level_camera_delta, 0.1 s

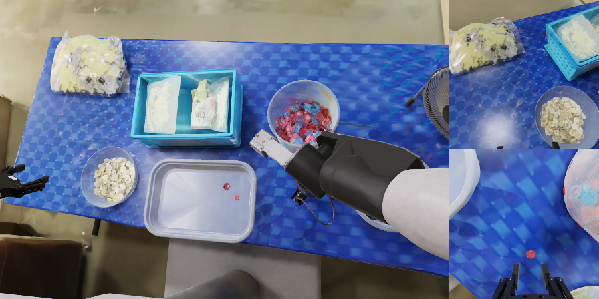R 14 825 112, 0 100 0, 71 0 70, 31. L -619 693 151, 24 82 52, 90 1 -43, 70. Camera 869, -21 94 25, 98 22 0

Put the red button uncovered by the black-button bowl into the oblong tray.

R499502506500496500501
